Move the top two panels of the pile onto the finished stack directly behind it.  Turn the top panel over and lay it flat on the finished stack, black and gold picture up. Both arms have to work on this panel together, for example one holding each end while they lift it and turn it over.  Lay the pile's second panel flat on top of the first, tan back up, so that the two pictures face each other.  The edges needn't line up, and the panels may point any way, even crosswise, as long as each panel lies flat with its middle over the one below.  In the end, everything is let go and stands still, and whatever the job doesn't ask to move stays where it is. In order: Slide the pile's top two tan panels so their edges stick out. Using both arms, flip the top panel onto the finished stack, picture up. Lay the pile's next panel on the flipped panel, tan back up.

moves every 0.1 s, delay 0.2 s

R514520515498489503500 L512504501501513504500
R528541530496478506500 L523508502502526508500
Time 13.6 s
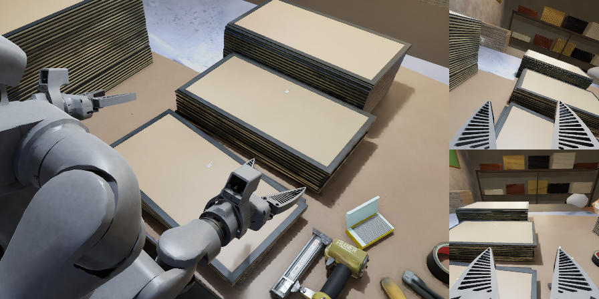C547 R530661382556534576580502440119e422628266 L427663457556536574582469452119e338625323

R536544542496482508500 L533504505504531508500e460548583
R538541545495489509500 L534503506505532507500e459536596
R535540546491501510500 L541507508504532507500
R534540547488511509500 L547510512503532507500
R526535545487514505500 L555516518501518507500
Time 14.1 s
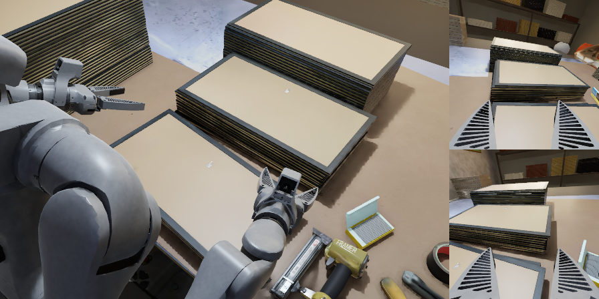C547 R544686399532551580590511457119e451655281 L441669458581543539551481416119e329640354

R522532540487515502500 L561521521500505507500
R514530531490511498500 L560524521499493506500
R508529524492506496500 L558526523499485506500
R504518511495503497500 L557529517499482507500
R503503505 L556532515500481509500
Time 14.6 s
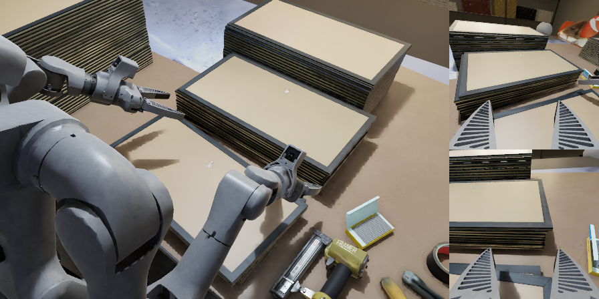C547 R552706416545567559579502438119e460664309 L470683465577554533548485413119e342653389

R502499502e505501498 L548533511501484509500e574517502
Re505501497 L541532508501488509500e561508501
L529532508501491508500
L523530506501494506500
L513517504500497503500
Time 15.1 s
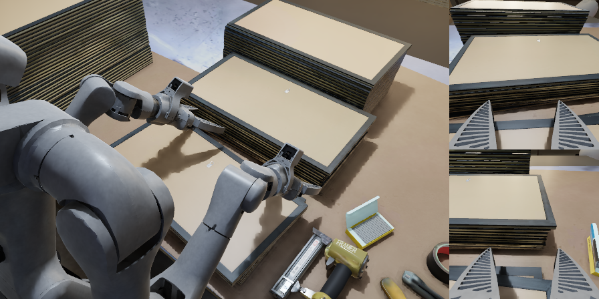C547 R553707416546567558578500437119e461664311 L490701470557565551569497428119e373663390

L506503502
L501497503
L499499502
L499500502
L499500502
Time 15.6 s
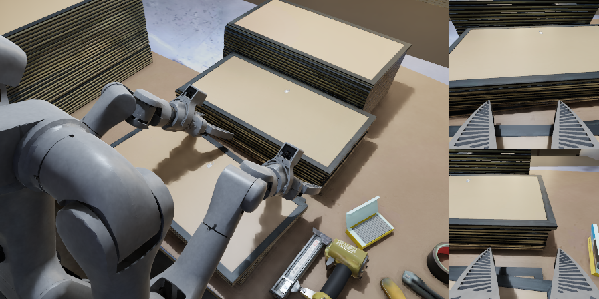C547 R553706417546567558578500438119e461664311 L495707470552567553572499430119e381664390

L499499502
L499499502
L499500502
L499500502
L499499502
L499499502
L499500502
R502513501498500502500 L502513502499499502500
R504527502495500504500 L505526503496499504500
R504530501497500503500 L506529503497500502500
R502529500 L504527503
R493519490 L497517494500501500500
R485510481 L491507485500503501500
R483503477 L489502482500503500500
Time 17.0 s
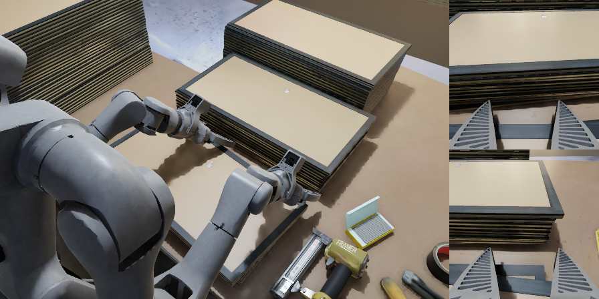C547 R554719417544570556578501437119e462664311 L496719471550570551572499430119e381663391

R483503476 L487504481500503500500
R483503475 L486504480
R483504475 L486504479499503501500
R482505475 L486505479499503501500
R482505474e487492472 L486506478499503501500
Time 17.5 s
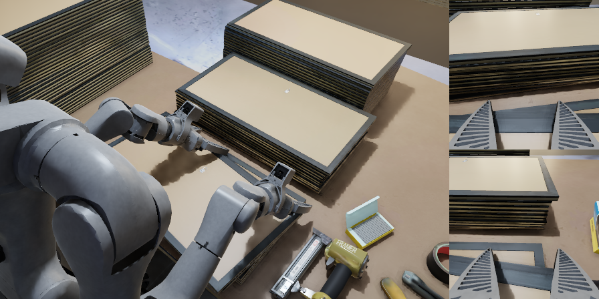C547 R546718407544570556578501438119e454662300 L490718463552569549569500427119e373664387

R483503476e489492475 L486503479499503501500
R485500477 L487501481498503501500e483498497
R485497477 L487499481498503501500
R485496477 L486497484
R482498473 L485499481500503501500
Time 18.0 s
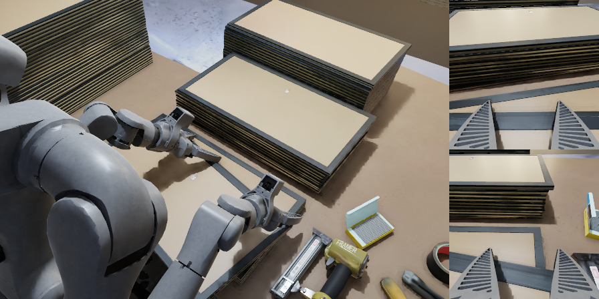C547 R538717398544570556578501438119e447658289 L485717455555570546565499424119e365663384

R480500471 L484501479500505501500
R478502469 L484503477499505501500
R478503469 L484504477499505501500
R486503479 L489504485499503501500e482494500
R494504489 L494504493
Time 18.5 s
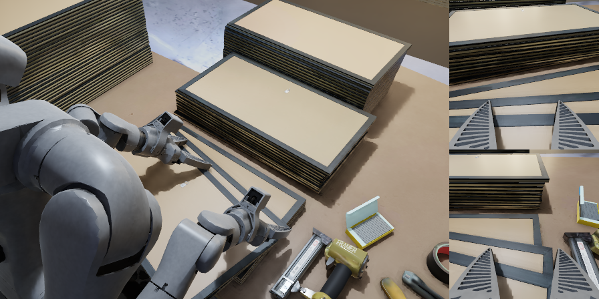C547 R529715388544570557578501438119e440652279 L479715447557570543561500421119e357661381

R498504494 L497504498
R498504495 L497504498
R498504495 L497504498
R499504495 L497504498
R499504496 L497504498
R499503496 L497504498
R499504495 L497504499
R499504495 L497504499
R499503496 L498504499
R499503496 L498504499
R499504495 L497504499
R503478497498498497500 L497481496499499499500
R508452499499496495500 L496459494497498498500
R522446499501491485491 L490459478494493491493
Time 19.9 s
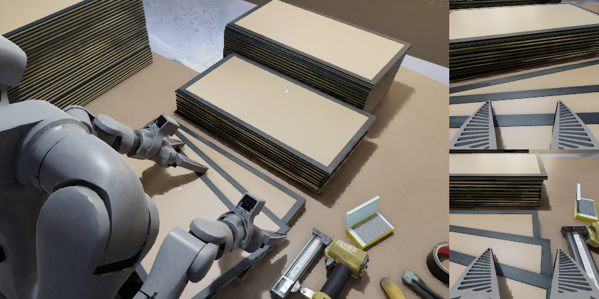C547 R526713385544570556579500439119e439647272 L476714444557570542560499420119e351659377

R526454499502486478491 L482471463492489486493
R526464497500490476488 L475485452490487485490
R523468499499495477493 L473489452490487485493
R522470501499500477489 L472491452489487485490
R523469502499502477492 L470491452488487485493
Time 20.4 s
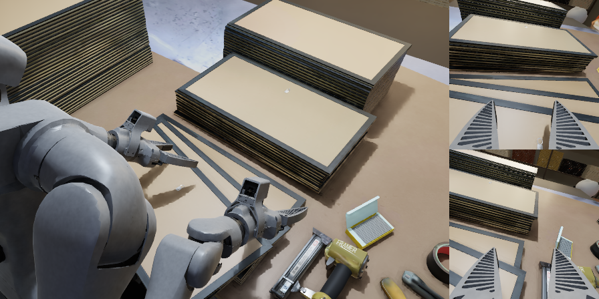C547 R540689385557551564582472449103e447642260 L468699428565562544570475433105e341648355

R525468502498500478489 L467491453486487484490
R527467503497499478493 L464492454484487484493
R527467503496496479489 L459494458483487485491
R528466502495493479492 L457495460482486485494
R530466499495489479489 L454497462481486485491
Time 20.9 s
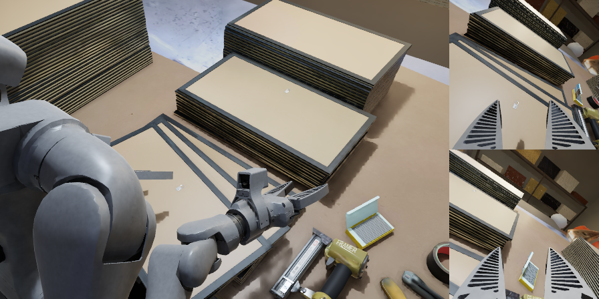C547 R553673386572527563565441451083e455639255 L454692405572553545569440459087e322616331

R527470498494486480493 L452498463480486484494
R513486498496491488500 L451503466480486484492
R500501500498496497500 L450508469480486485495
R499502499 L453517475480487485495e487485515
L457525479481488484500e486503519
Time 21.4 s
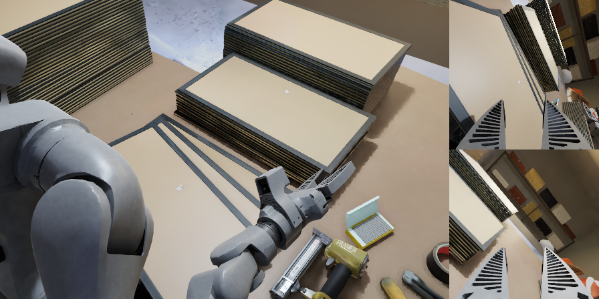C547 R563660386568512572553424463072e466634249 L434691389577546545552415498074e316589326

L476517488490494491500
L495506495497500498500
hold
L500499502
L500500502
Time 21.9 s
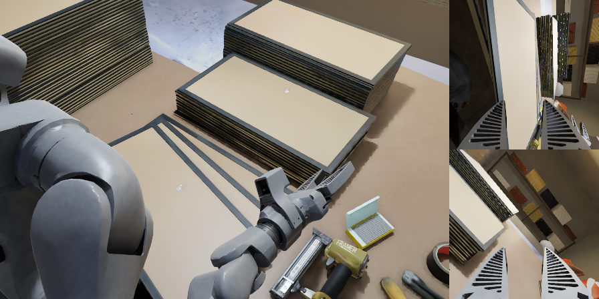C547 R563661386567513573553423464072e466634249 L421697382578542546536409522070e313588331

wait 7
L497514499502500497500
L494528497504500494500
L495535497506500492494
L498534500506499491494
L507526507507499489490
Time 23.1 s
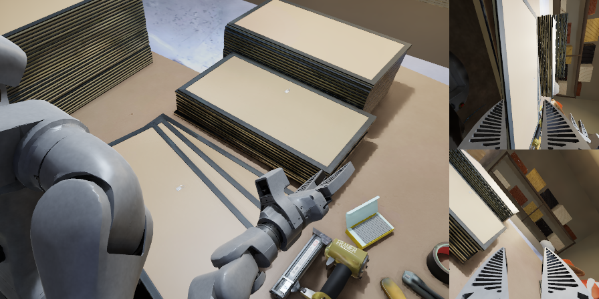C547 R563661386567513573553423464072e466633249 L419704381581536547531407519069e313596332

L516517512508500488493
L521511515508500488490
L522508515507499489494
L522506514507499489491
L522506514507500489494
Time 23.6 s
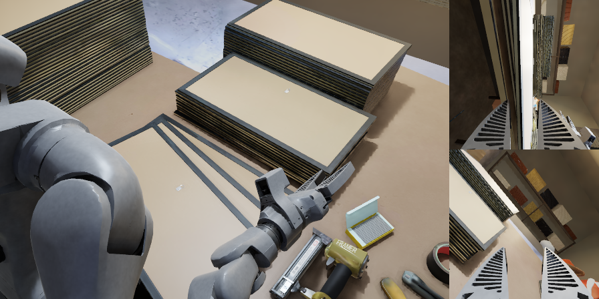C547 R563661386567513573553423464072e466633249 L425715385585512551510401507050e321623337

L514504509505500493500
L507501504502500498500
L503499499501500500460
L502499498501500500460
L501500497500501500478
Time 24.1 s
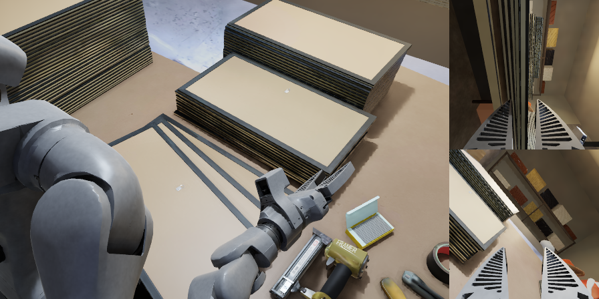C547 R563661386567513573553423464072e466633249 L430716389586500552500400501023e328636342

L501499497500501500486
L502499497500501500486
L502499497500500500486
L501499497
L501499497
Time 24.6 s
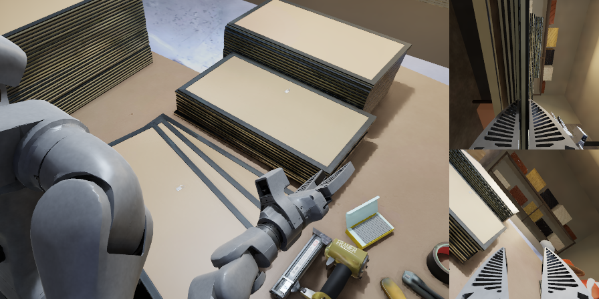C547 R563661386567513573553423464072e466633249 L430716389586500552500400501015e328635342

L501499497
L501499497
L501499497
L501499498
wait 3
L501480501501500499490
L503460503502500498490
L502450503502500497490
L500450503501501497490
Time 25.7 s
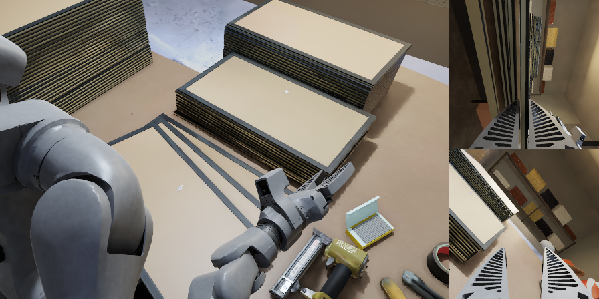C547 R563661386567513573553423464072e466633249 L432709389586499552499400500015e326631340

L504454512501500498490
L508456521501499498490
L515463534500498498490
L521471543500497498490
L525477551501497498490
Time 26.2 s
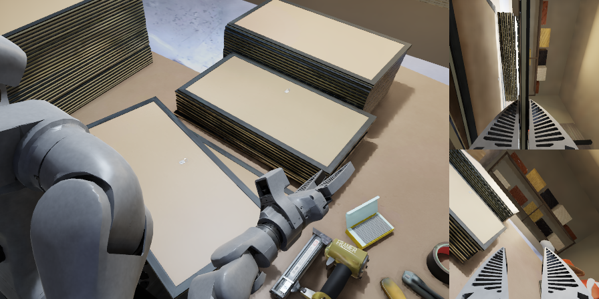C547 R563661386567513573553423464072e466633249 L436688397585496552497400498015e320621336

L527480556501497498490
L528482559501497498490
L530483560501497498490e518530508
L531483561501497498490e522534509
L531482561501496497490
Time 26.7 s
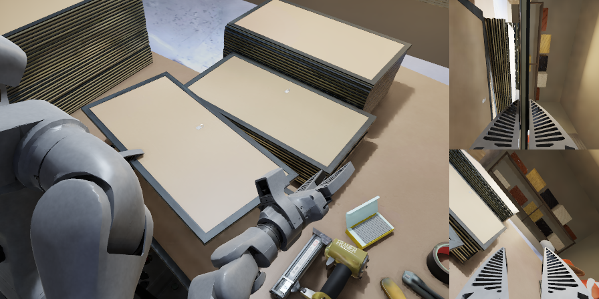C547 R563661386567513573553423464072e466633249 L449682424582497557498400498015e323629340

L530482560502496498490
L529482559502497498490
L528481557502497497490
L528483555501497498490
R481505519496500494500 L526485552501497498490
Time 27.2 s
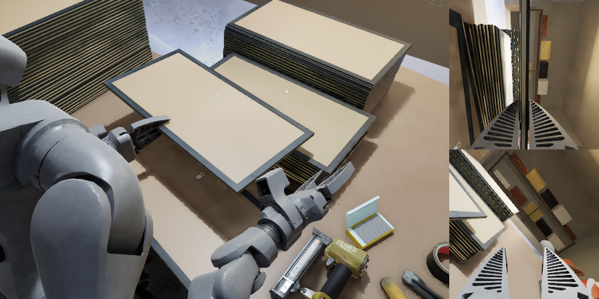C547 R563661386567513573553423464072e467634249 L462678449579497561498400498015e333643348

R463510538491499489500 L525484550501498498490
R460503546492497487500 L524485546501498498490
R462499546493496486500 L523484542502498498490e530519524
R459502546493494483500 L523485538e529516523
R458503546493492481500 L524486535
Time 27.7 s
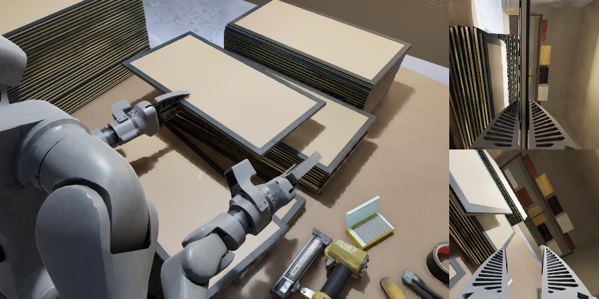C547 R544667402566512574542412478072e472642257 L475674475576497565497400498015e347656362

R457504547493492478500 L515488521
R457503547494493477500 L505490509
R463501547495496478495 L501494502
R467499547495499480495 L500496502
R481497545498502489492e476524549 L500495502
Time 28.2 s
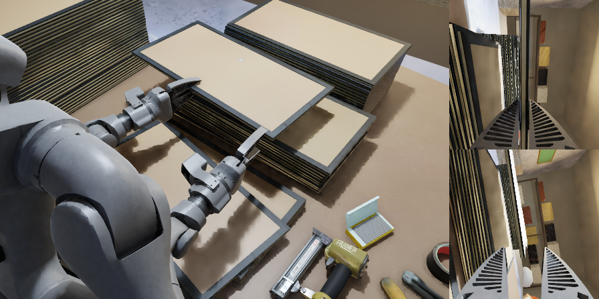C547 R519671425557500582507400494070e475654274 L481672483576496565497400497015e354660369

R493495542500504496495e471519547 L500495502
R493497541500505500492 L500495502
R493496541501505501494 L500495502
R494494541502505500491 L500495502
R494494541501505500494 L500496501
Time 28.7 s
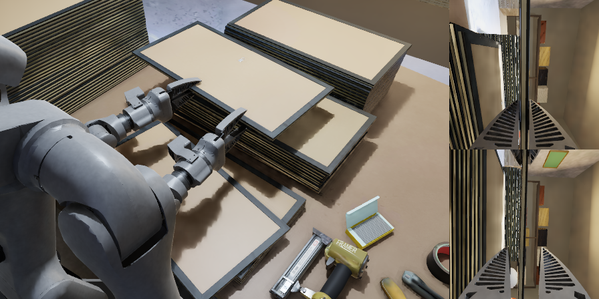C547 R513672443561496579497400498058e466662295 L481672483576496565497400497015e354660369

R496494526501503500460e478499531 L500497500
R498494510501501500460e486498511 L500498500
R497500501500500500470
R497499501500500500485
R497499501500500500485
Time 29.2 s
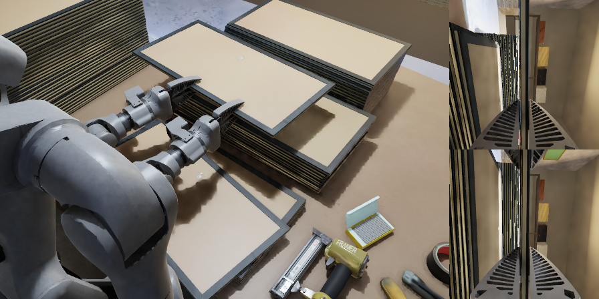C547 R512670455566496575496400498016e457664310 L481671483576495565496400497015e354660369

R498499501500500500485
R498499501
R498499501
R498499501
R498499501
R498499500
R498499500
R498499500
R498499500
R498499501
R498499501
R498499500
R498499501
R498499501
R498499501
R498499501
R501488495503499502490 L503484495502500502490
R503476490506499504490 L505468490505500504490
R504468486508499505490 L506455485507500505490
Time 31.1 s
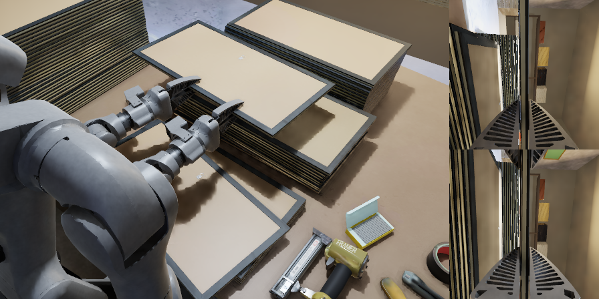C547 R512669455566496575497400496016e457663309 L481668483576495565497400496015e354660369

R505466485508499507490 L506452483508500506490
R506462483510499508490e493497481 L509445480510500507490
R508461482512499508490e491497481 L511442477511500508490
R508462481513499509490 L512441475512500509490e508502496
R509462481514499509490 L514440474513500509490e512503500
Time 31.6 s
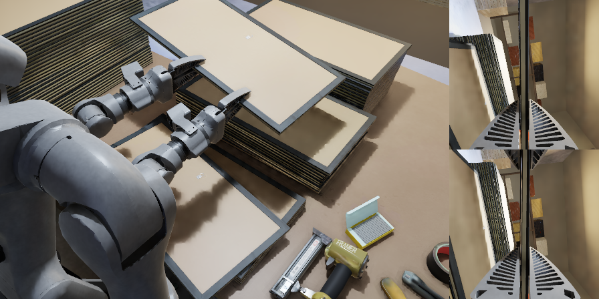C547 R516651446567491574510402480016e457663302 L486642474576494564510403479015e354660367

R511463481515500509490 L517440472514500509490
R512463481516500510490 L519441471515501509490
R513467482517499511490 L523443469517501511490
R515469483519499511490 L526445467519501512490
R515474485520500511490 L527450467520501512490
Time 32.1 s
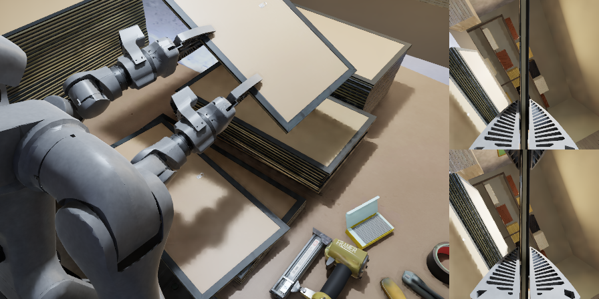C547 R521635438568486572526413458016e454662296 L493615462577492564525413459015e361662370

R515478488520499512490 L528456468520501512490
R515485492520499512490 L530464469521500512490e539500534
R515488494521499511490 L531469470521500512490e540497531
R514495499521498511490 L531480474520500512490
R514497501521498511490 L531484475520499512490
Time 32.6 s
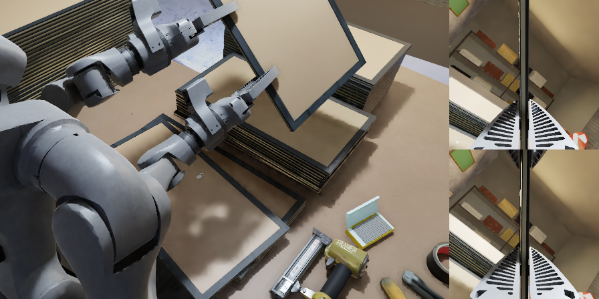C547 R530625432572476565544443430016e450660295 L508592445578487561544443430015e379663389

R513501505520498512490 L531491478520498512490
R514502508520497511490 L531494480521498512490e528491519
R514505512521497511490 L531501482521497512490e524491515
R514507513521497511490 L531506483519497512490
R514508515520496511490 L531511486519497512490
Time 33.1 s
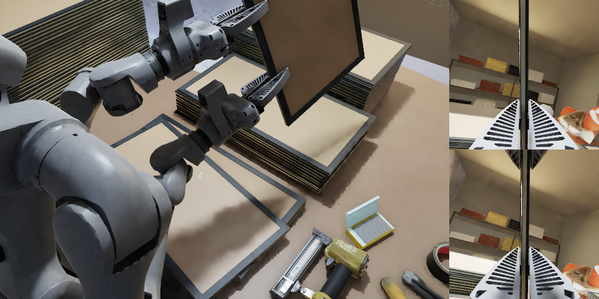C547 R536627434575469559555478419016e449661302 L521588435579482558555479419015e394659402

R513509517520496511490e500500534 L531513488520496512490
R512510520520496512490e498498538 L530517492520496512490e517489513
R510511523520495512490 L529520495520495512490e517490509
R509510523519495512490 L528524497518494512490
R509509524519494512490 L528524499518494513490
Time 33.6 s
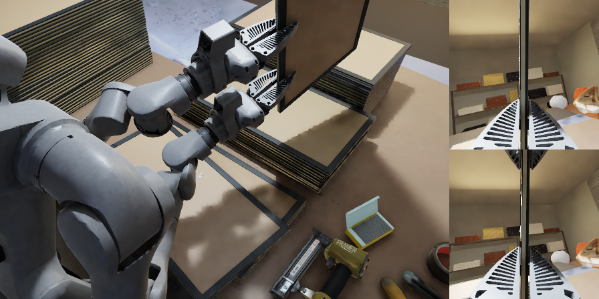C547 R542635444578466552561524424016e450661319 L537596428579479557561524424015e405652411

R506508526519493512490 L526525503518493513490
R505507527519494512490 L525526506518493513490
R503505528518493513490 L524526510518493513490
R501503529518493513490 L522525513518492513490e520488500
R500501528517493513490 L521525515517491514490e521488496
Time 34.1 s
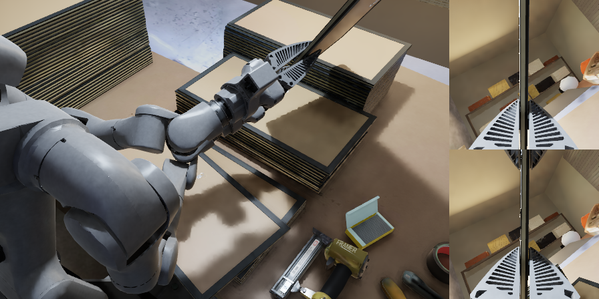C547 R545642456580469551558560445016e454658336 L551611429578480559557560444015e415645416

R499501528517492514490e510491524 L520526517516491514490
R498498528516492515490e510493519 L519525520516491515490
R500495528515492514490 L518521522516491514490
R497492529515492515490 L516520526515491515490
R496492529514491516490 L515521529514491516490
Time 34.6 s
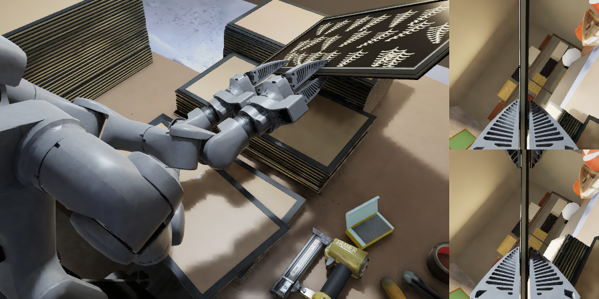C547 R543645470581476554543586474016e456654348 L561626438574483565543586473015e426636415

R494488530513491516490 L512516533514490516490
R495486529512491516490 L511513534513490516490
R497484526510492514490e511499506 L509508531511492514490
R498485522509493512490e515500505 L507505527508493512490
R500485518507495509490 L506502524507494510490e515482488
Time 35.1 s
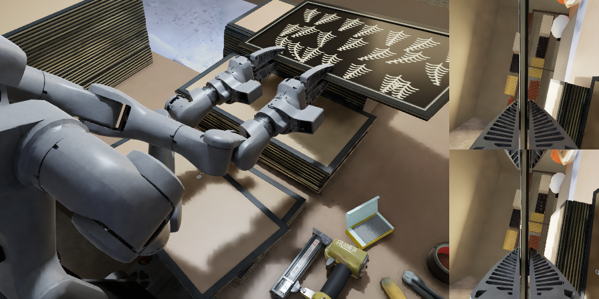C547 R541644484577489562516599498016e455651352 L567638453568490573517599497015e438625412

R500486517505495508490 L504501522506495509490e513484487
R500490510503497505535 L502499512504497504490
R502493503502499501535 L501496504
R503497501501500500527e506500502 L501496500
R503500500500501501506e506500501 L500496501
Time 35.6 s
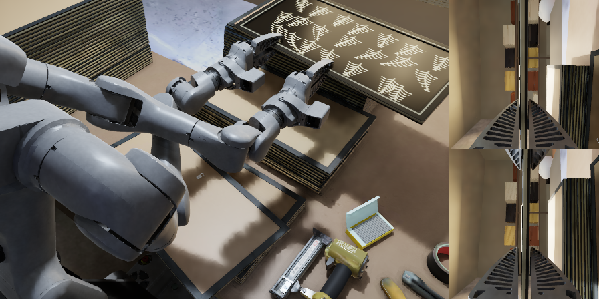C547 R540640491574492567506600505034e458651354 L569640461564494577504600505015e444617408

R503499499 L500495501
R503502500 L499495501
R502503500 L499495501
R502503500 L499495501
R502503500 L499496502
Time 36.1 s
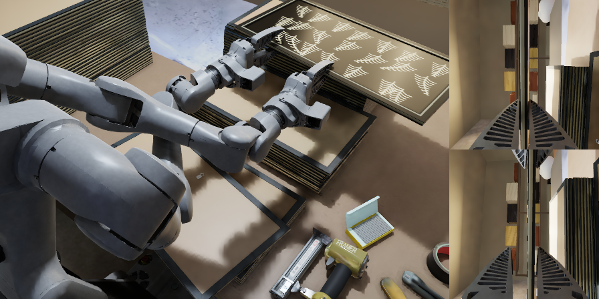C547 R540638491574492566506600506049e460651354 L569641461564494577504600504015e444617408

R502503500 L499496502
R502503499 L499495501
R502502499 L499495501
R502502500 L499495501
R501502500 L499496502
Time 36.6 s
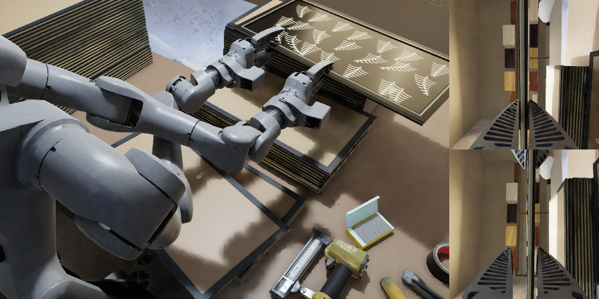C547 R540639491574492566506600506049e460651354 L570641461564494577504600504015e444617408

R501502500 L499496502
R501502500 L499495502
R501502500 L499495501
R501502500 L499495501
R501502500 L499495501
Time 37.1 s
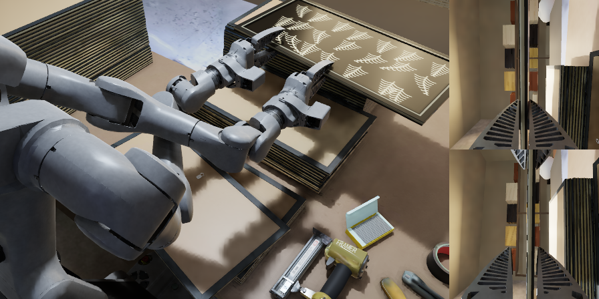C547 R540639491575492566505600506049e460651354 L569641461564494577504600504015e444617408

L499496502
L499496502
L499495501
L500495501
R493501493 L505494508
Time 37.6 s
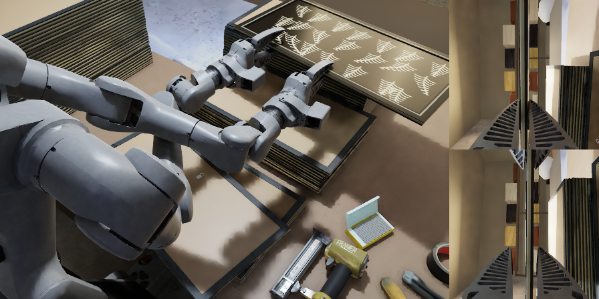C547 R540639491575493566505600505049e459651353 L569641461564494577504600504015e444617408

R485502486 L510494514
R482504481 L508488516501501499490
R483507479e499512479 L505483515501502499490
R491523475e501514474 L499481515501503500490
R502536471 L494481515502503500490
R504546469 L490480517502502499490
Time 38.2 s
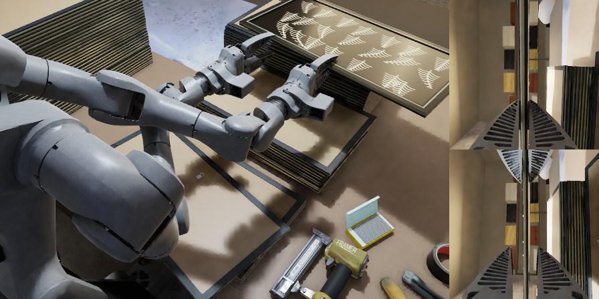C547 R533642483574492566505600506049e458655345 L573638467566496575504600502015e443614412

R506550469 L489481518502502499490
R510548464 L484484516502502499490
R511543460 L479488516502502499490
R515534452 L475495515
R517526447 L473499514e475515518
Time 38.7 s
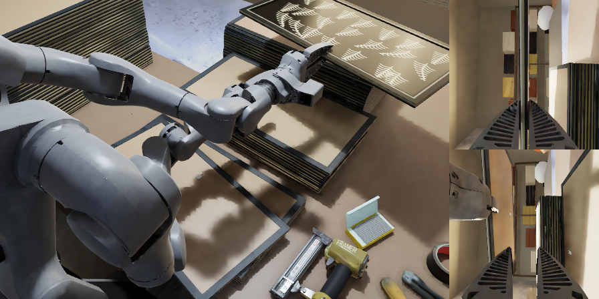C547 R537664466575492566505600506049e457661329 L567634472571496570503600502015e435615427

R520517444e499506446 L471504511e475519513
R520511442e498502444 L469512508
R517506442499498499500 L469513505
R519504441 L469510502
R519498442497498497500 L468509499502498499490
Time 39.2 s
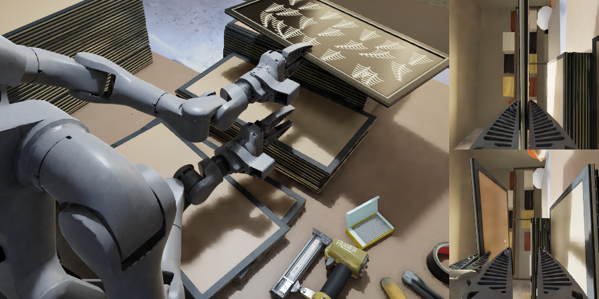C547 R548672439575493566505600506049e459663304 L554638474571496570503600502015e423622434

R518495443496497496500 L467509498502497499490
R518491444494495496500e509478438 L467509495501497499490e475533490
R516488445493494495500e509472438 L467514493500497499490
R511488447491494495500 L466521489500497500490
R511483448490493494500 L466518488500497500490
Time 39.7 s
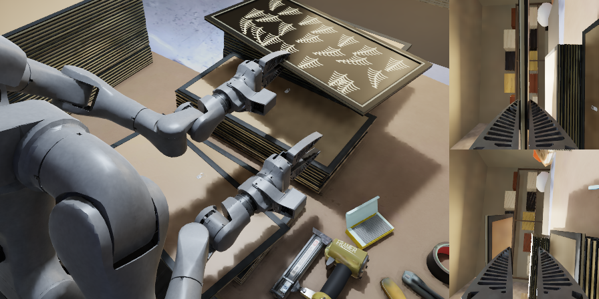C547 R560668412572492569510599500049e465656278 L541642471569494572504600504015e413631434

R511480450490492493500 L466516488500497500490
R508481451489492493500 L466518487500496500490
R507483452488492494505 L465519487500496500490e473529474
R506485452488491494505 L466524485500497500490
R498497472492494498500e493466479 L472535485500497500490
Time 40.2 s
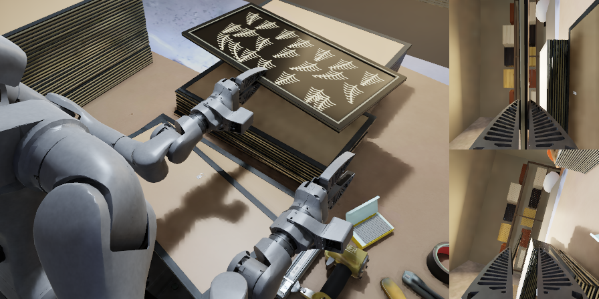C547 R571655384565495576523596486050e474635251 L525650465566494575504600504015e401646425

R492509492496497502500e491491494 L475539489501496500490
R496502500 L486550494501496500490e479526452
R497498501 L496556497e487523448
R498498501 L500565491499499501490
R498498501 L502563492499498501490
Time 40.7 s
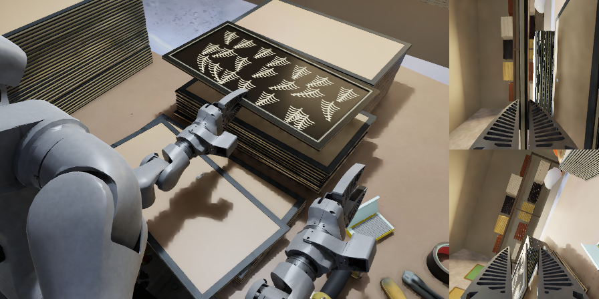C547 R572653375560500580527594479053e473622242 L514668462560493579505600505015e392657409

R498498501 L501544497
R498498501 L502532496
R498498501 L502522497
R498498502 L501518498
R499499501 L500508498
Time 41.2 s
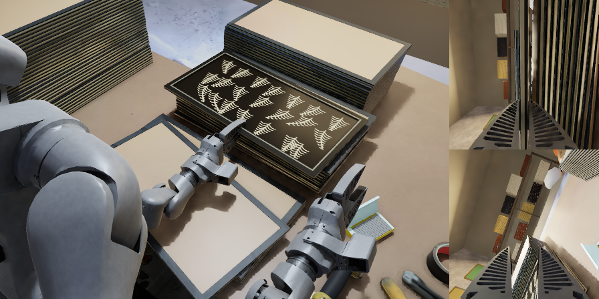C547 R572653375560500580527594479053e473622242 L514694461559495581503600504015e395661396

L500502499
hold
hold
L499501500500500500540
L499501500500500500540
L499500500500499500540
